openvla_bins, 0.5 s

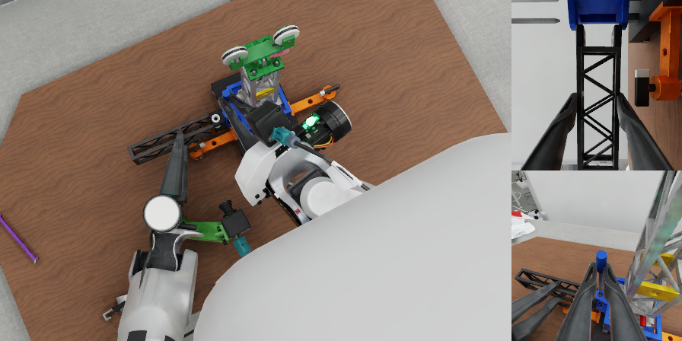R -26 -74 666, -60 -70 39, 78 -61 12, 7. L -87 -27 750, 13 -98 17, -2 17 98, 34. Camera 817, 0 -17 -99

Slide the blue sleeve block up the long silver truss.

128 128 128 128 128 128 0 130 127 129 128 129 127 0
